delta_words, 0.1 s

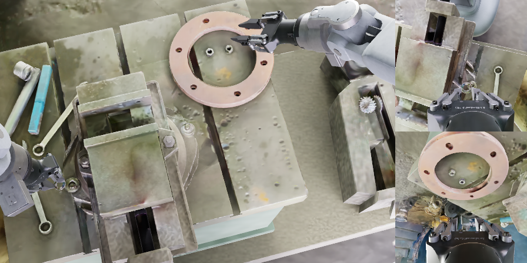R 93 1022 593, -68 64 36, -47 0 -88, 35. L -275 990 239, 15 99 8, -87 17 -47, 21. Camera 1199, 0 94 33, 100 0 0

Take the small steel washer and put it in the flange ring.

R left 69 near 38 tipnear 1 ccw 9 tipright 1 open 1 L right 0 close 6
